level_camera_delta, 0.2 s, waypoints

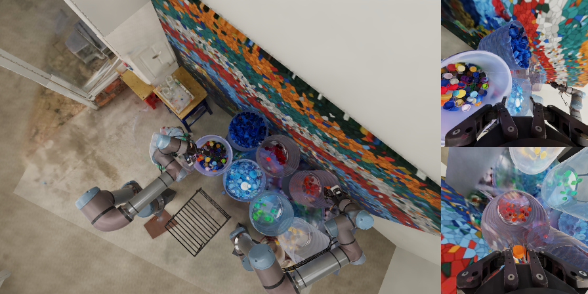R 640 1213 -145, -2 94 35, -100 -1 -3, 28. L -64 1204 63, 80 57 -20, 56 -82 -14, 55. Camera 1569, 0 100 9, 100 0 0

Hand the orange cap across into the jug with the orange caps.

R508499490498502499473 L500500500500500500499
